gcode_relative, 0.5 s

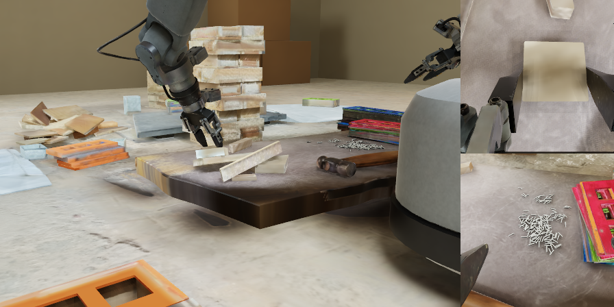R 292 -209 183, 79 12 -60, 16 -99 2, 101. L 561 204 22, 13 -49 -86, -97 -26 0, 50. Camera -371 772 260, 81 -54 -23, -55 -83 -1

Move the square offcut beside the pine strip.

T2 G91 G1 X-0.5 Y0.6 Z-4.8 A0.0 B0.0 C0.0 S42.6
